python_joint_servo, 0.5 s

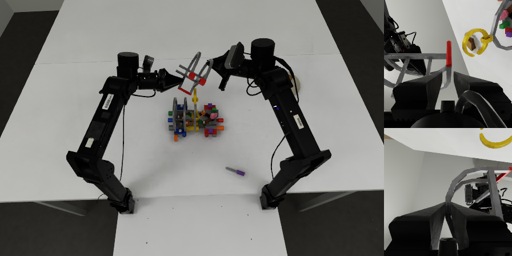R joints 18 95 111 -36 -40 -28, 385 -57 362, 47 85 -23, -87 42 -25, 8. L joints -13 95 99 -36 61 -36, 355 50 310, 18 -95 -25, 39 30 -87, 19. Camera -170 9 908, 49 0 -87, -3 -100 -2
right.servo_j([0.306, 1.660, 1.943, -0.624, -0.697, -0.481])
right.gripper.move(0.008)
left.servo_j([-0.228, 1.665, 1.733, -0.627, 1.064, -0.636])
left.gripper.move(0.019)

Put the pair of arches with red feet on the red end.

right.servo_j([0.284, 1.572, 1.820, -0.580, -0.697, -0.594])
right.gripper.move(0.000)
left.servo_j([-0.106, 1.589, 1.708, -0.795, 1.049, -0.479])
left.gripper.move(0.020)
